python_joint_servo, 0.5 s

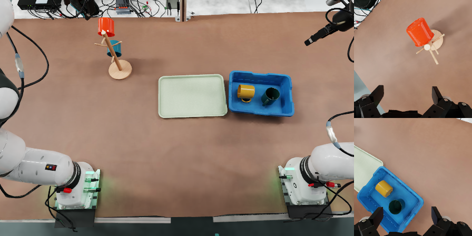R joints 1 -16 -9 -131 18 119 -46, 498 -524 331, 15 29 -94, 53 -83 -18, 89. L joints -9 6 -12 -86 19 87 11, 561 416 450, 2 30 -95, -54 -80 -27, 89. Camera -116 36 1043, 37 1 -93, -2 -100 -2
right.servo_j([0.021, -0.283, -0.149, -2.278, 0.320, 2.083, -0.805])
right.gripper.move(0.089)
left.servo_j([-0.156, 0.105, -0.215, -1.508, 0.334, 1.512, 0.198])
left.gripper.move(0.089)

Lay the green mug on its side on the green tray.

right.servo_j([0.090, -0.366, -0.264, -2.555, 0.514, 2.249, -1.275])
left.servo_j([-0.240, 0.230, -0.267, -1.416, 0.507, 1.493, 0.344])
